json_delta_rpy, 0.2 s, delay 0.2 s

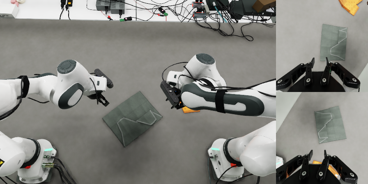R 240 -198 178, -16 18 -97, 89 46 -7, 49. L 255 164 163, -3 -23 -97, -71 -68 18, 49. Camera -49 4 1023, 39 -3 -92, -1 -100 3

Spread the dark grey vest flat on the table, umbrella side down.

{"right": {"position": {"x": -5.5, "y": 6.0, "z": -5.5}, "rotation": {"roll": 0.5, "pitch": -0.5, "yaw": 2.2}}, "left": {"position": {"x": -6.9, "y": -6.9, "z": -4.7}, "rotation": {"roll": -0.4, "pitch": 0.1, "yaw": -0.7}}}
